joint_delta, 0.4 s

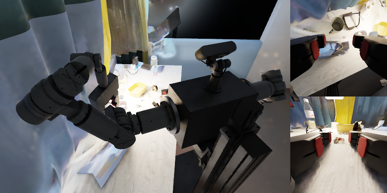R joints 137 -61 -16 50 35 55 -154, 559 -57 22, 41 91 -8, 91 -41 -1, 77. L joints 91 -58 -90 -111 37 -54 125, 324 421 221, 31 -2 -95, 60 -78 21, 106. Camera -431 449 981, 71 -25 -66, -33 -94 0

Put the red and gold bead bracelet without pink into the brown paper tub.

R494485494470505518504499
